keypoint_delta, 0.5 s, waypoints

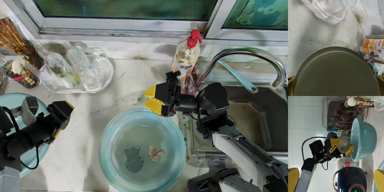R 14 523 193, -99 -1 13, -1 100 3, 93. L -247 557 147, 39 67 63, 57 -71 41, 84. Camera 768, 0 93 36, 100 0 0

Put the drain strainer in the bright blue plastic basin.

R509516498501502526505511515 L398515488417596476372497460
